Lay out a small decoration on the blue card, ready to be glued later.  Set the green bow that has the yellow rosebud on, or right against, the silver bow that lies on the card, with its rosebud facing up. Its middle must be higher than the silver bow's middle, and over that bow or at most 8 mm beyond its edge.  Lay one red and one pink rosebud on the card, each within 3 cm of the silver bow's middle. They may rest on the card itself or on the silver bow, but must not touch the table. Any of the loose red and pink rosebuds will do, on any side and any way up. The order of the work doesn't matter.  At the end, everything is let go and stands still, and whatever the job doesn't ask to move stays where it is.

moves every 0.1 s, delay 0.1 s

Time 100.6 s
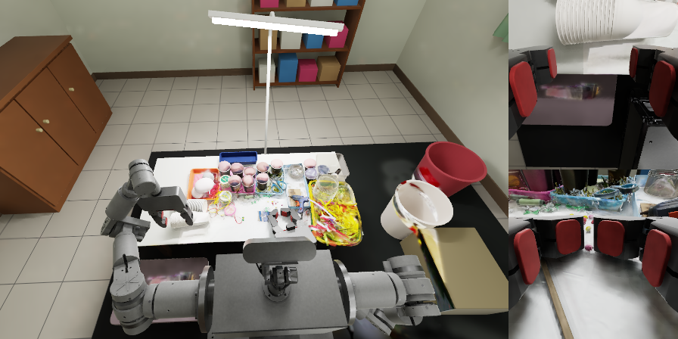C552 R532790406475533591597500526002e619763271 L403761374502600503600498503106e366699340

R499485501e493500498
R500481502e492500499
R499489501
R500498500
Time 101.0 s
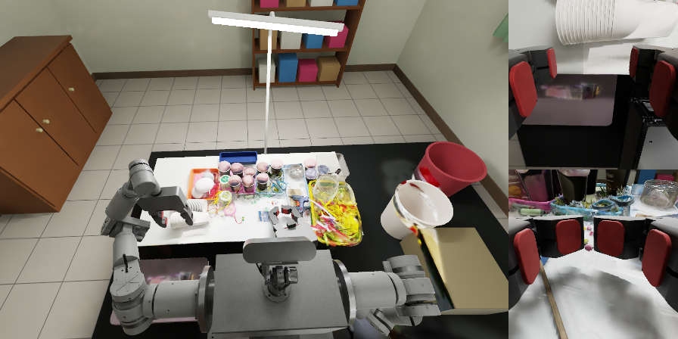C552 R533783406476533591597500526002e618763271 L403761374502600503600498503106e366699340

hold
hold
R489495501496495498499
R478490503492489496499
R472492501491487496499
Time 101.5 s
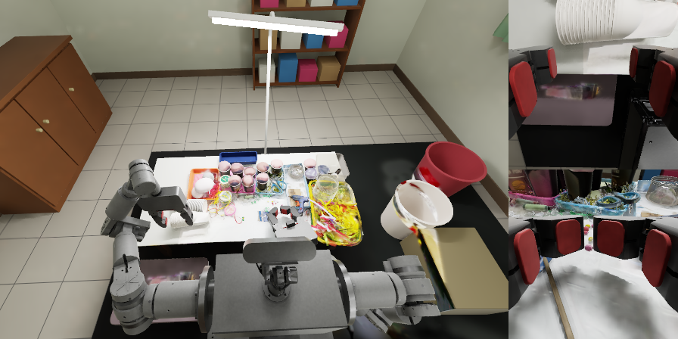C552 R529782407470539587594498533002e617763278 L403761374502600503600498503106e366699340

R470495498491487496499
R470499496490487496499
R470501495490487497499
R473506495490487496499e485493538
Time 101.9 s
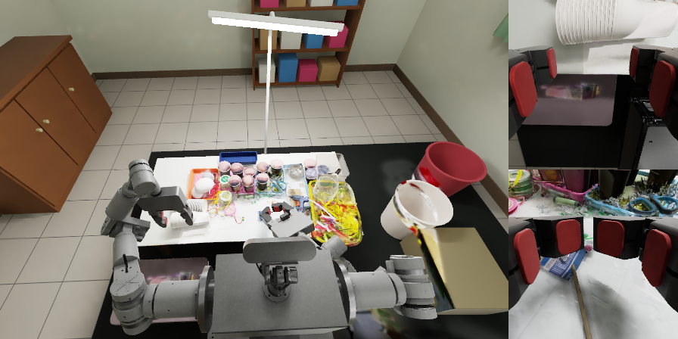C552 R516781405458553574586497551002e613763296 L403761374502600503600498503106e366699340

R475511494490487496499e485492536
R486507497494493498499
R497504499
R500503500
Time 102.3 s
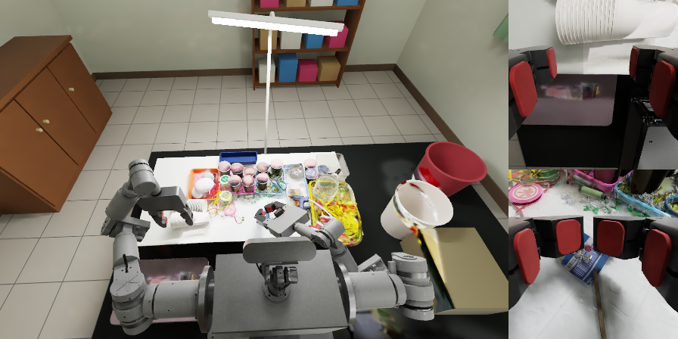C552 R510784403452561563579499561002e609761306 L403761374502600503600498503106e366699340

R500502500
hold
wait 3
R502501501500500501499
R504502502
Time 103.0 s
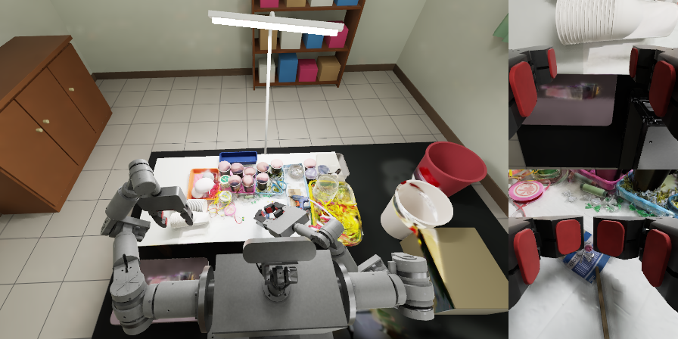C552 R510785403452561563579499561002e609761306 L403761374502600503600498503106e366699340

R503502501500499500529
R500501500501499500529
R500500500501500500527
R500500500500500500495
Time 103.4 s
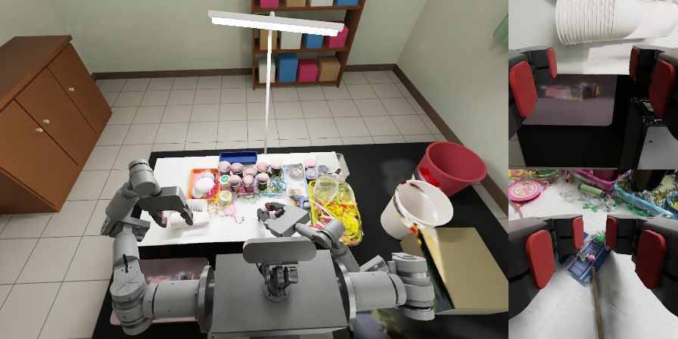C552 R511785404452560564579499561034e611761305 L403761374502600503600498503106e366699340

hold
hold
R500500500500500500511
R500500500500500500510
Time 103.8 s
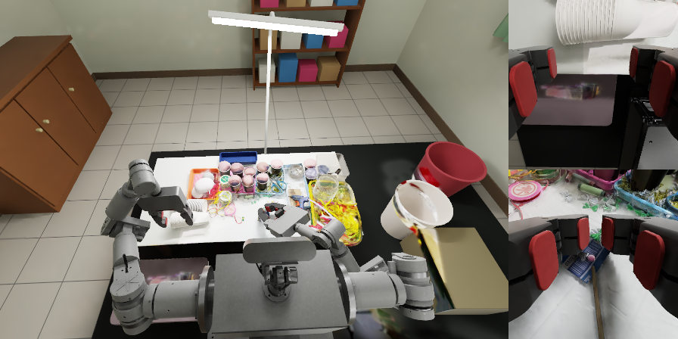C552 R511786404452560563579499561036e611761305 L403761374502600503600498503106e366699340

R500500500
hold
R500500500500500500513
R500500500500500500508
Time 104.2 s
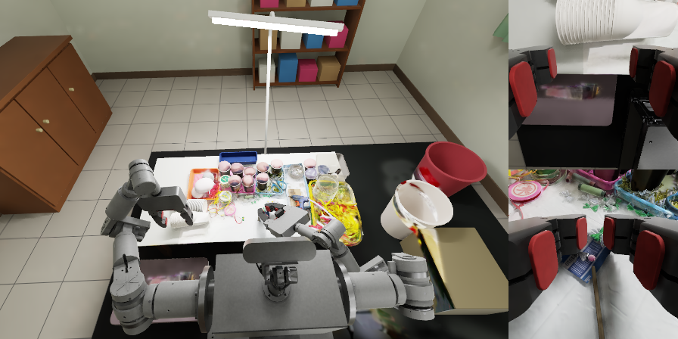C552 R511786404452560563579499561036e611761305 L403761374502600503600498503106e366699340

hold
R500500500500500500505
R500500500500500500511
hold
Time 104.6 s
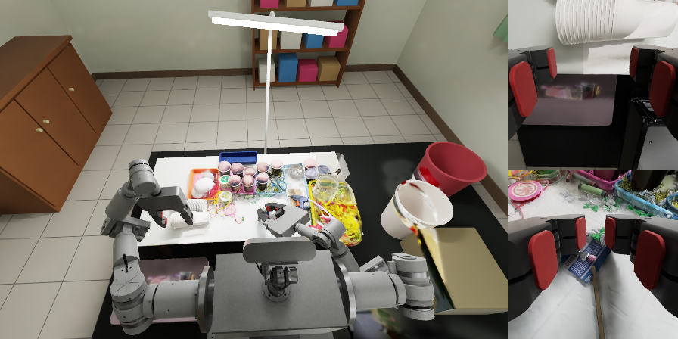C552 R510786404451560563579499561036e611761305 L403761374502600503600498503106e366699340

hold
R500500500500500500506
R500500501500500500515
R500500500
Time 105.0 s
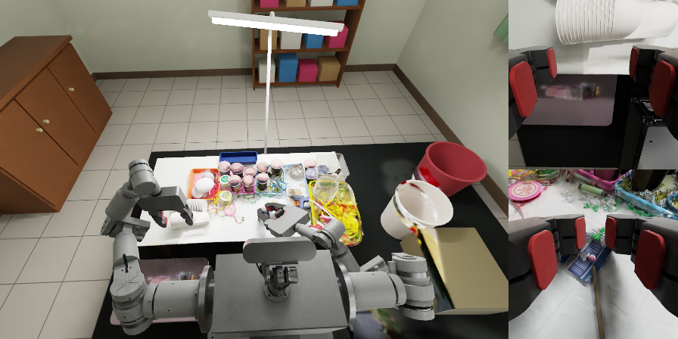C552 R510786404451560563579499561035e611761305 L403761374502600503600498503106e366699340

hold
R500500500500500500509
R500500501500500500512
hold
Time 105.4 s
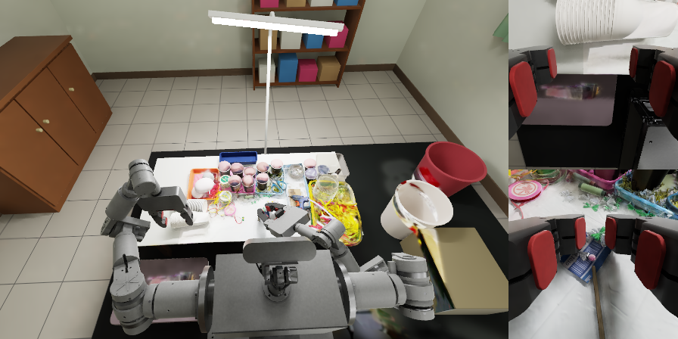C552 R510786404451560563579499561033e611761305 L403761374502600503600498503106e366699340

hold
R500500500500500500512
R500500500500500500510
hold
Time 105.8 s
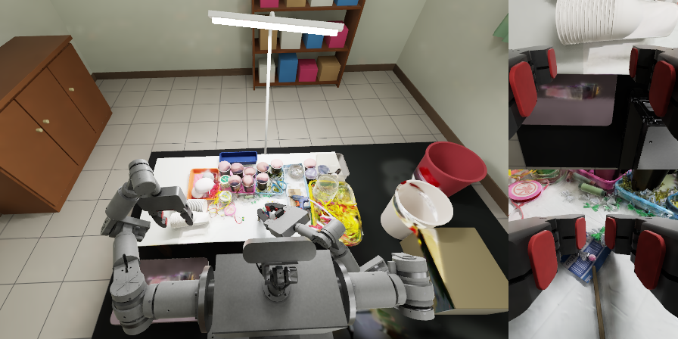C552 R510786404451560563579499561032e611761305 L403761374502600503600498503106e366699340

hold
R500500500500500500513
R501500500500500500509
hold
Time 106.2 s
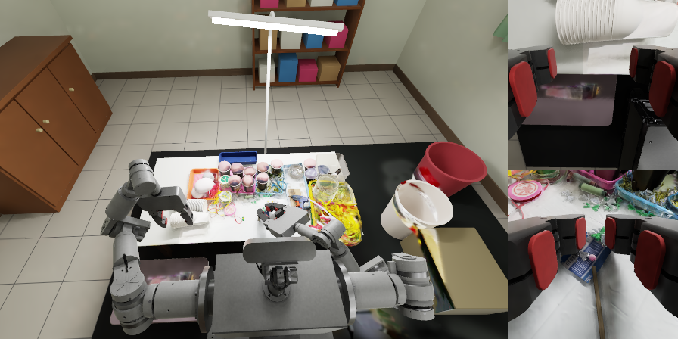C552 R510786404451560563579499561031e611761305 L403761374502600503600498503106e366699340

hold
R500500500500500500514
R500500500500500500508
hold
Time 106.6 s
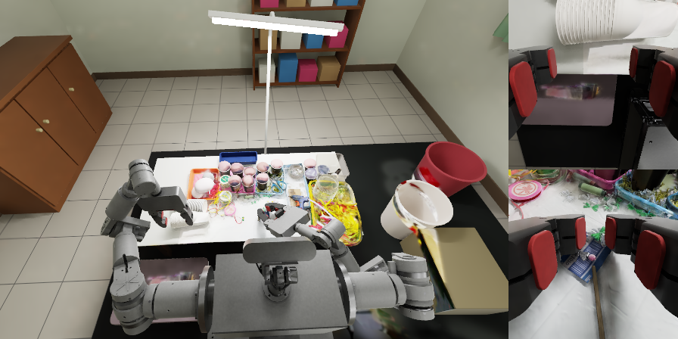C552 R510786404451560563579499561027e611761305 L403761374502600503600498503106e366699340

R500500500500500500506
R500500500500500500519
hold
hold
